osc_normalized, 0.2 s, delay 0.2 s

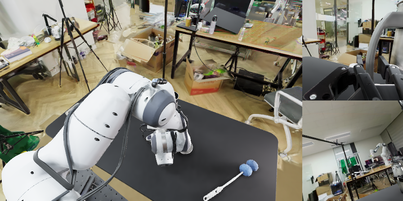R 643 118 140, 74 66 14, 67 -75 -2, 28. Camera 41 -272 901, 58 42 -70, 59 -81 0

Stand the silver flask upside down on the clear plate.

[-0.002, 0.000, -0.005, 0.000, 0.000, 0.000, 0.34]
